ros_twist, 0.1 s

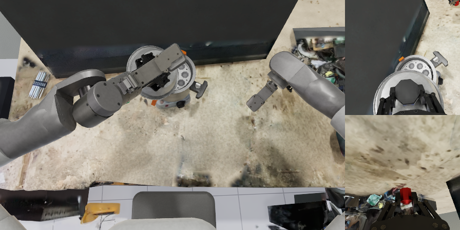R 551 -390 68, 33 -38 -87, 76 65 0, 20. L 482 30 291, 67 -42 -61, -73 -53 -43, 42. Camera 146 0 849, 34 0 -94, 0 -100 0

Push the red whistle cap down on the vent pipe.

right_twist: {linear: {x: 0.000, y: 0.000, z: 0.000}, angular: {x: 0.00, y: 0.00, z: 0.00}}
right_gripper: {position: 0.000}
left_twist: {linear: {x: 0.046, y: -0.029, z: -0.026}, angular: {x: -0.38, y: 0.23, z: 0.50}}
left_gripper: {position: 0.000}
